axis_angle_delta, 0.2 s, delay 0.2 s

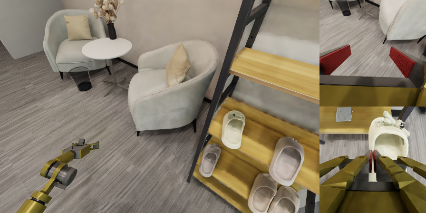R 106 -475 279, 42 -35 -84, -64 -77 0, 3. L 565 410 538, 74 -1 -67, 0 -100 1, 83. Base. Camera 61 -1 1341, 71 -1 -70, -1 -100 0

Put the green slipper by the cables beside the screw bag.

right position: 0.6 -0.6 -0.6; rotation: -0.64 -0.77 0.08 0.5; gripper: 0.0
base: 0.0 0.0 0.1
